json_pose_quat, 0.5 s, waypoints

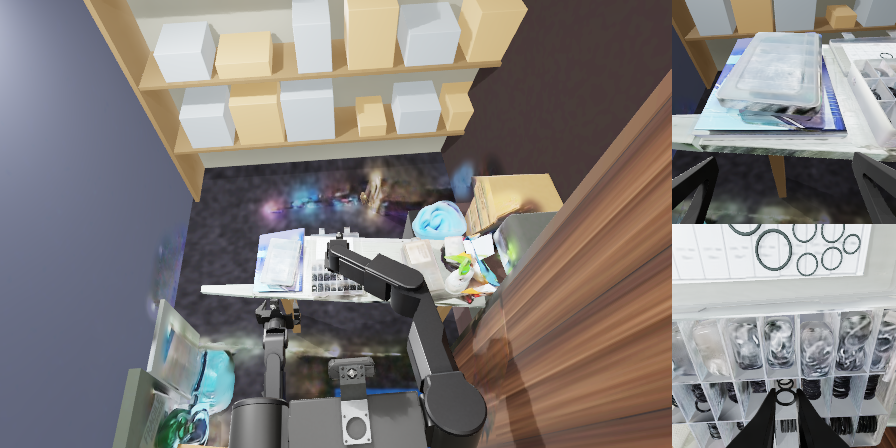R 552 -3 52, 0 0 -100, -11 -99 0, 14. L 440 216 60, 92 -2 -39, -3 -100 -1, 99. Camera -86 23 1335, 55 -2 -83, -8 -100 -3
{"right": {"position": [0.552, -0.003, 0.052], "rotation": [0.002, 0.998, -0.056, -0.002], "gripper": 0.014}, "left": {"position": [0.440, 0.216, 0.060], "rotation": [0.003, 0.833, -0.015, 0.554], "gripper": 0.099}}

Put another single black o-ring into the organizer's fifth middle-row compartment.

{"right": {"position": [0.542, -0.033, 0.065], "rotation": [0.003, 0.997, -0.083, 0.000], "gripper": 0.031}}
